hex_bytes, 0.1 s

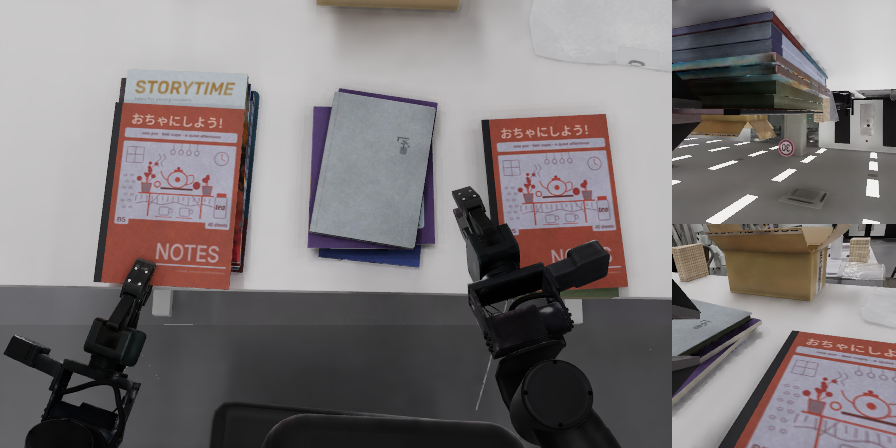R 173 1065 264, -25 50 83, 15 87 -47, 29. L -258 1082 177, 32 -1 95, 0 -100 0, 4. Camera 1152, 0 98 22, 100 0 0

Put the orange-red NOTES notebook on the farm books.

800800800800800800BCE7DC80079780A8017F9BBB
